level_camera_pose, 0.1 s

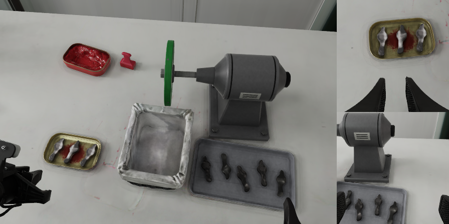R 261 554 150, 2 29 96, 100 3 -3, 100. L -280 617 236, 18 79 58, 96 -1 -28, 22. Camera 724, 0 85 53, 100 0 0
R565639287502529596600503497100 L430654309518579558596499472022

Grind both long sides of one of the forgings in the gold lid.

L430657316519583553596496473021
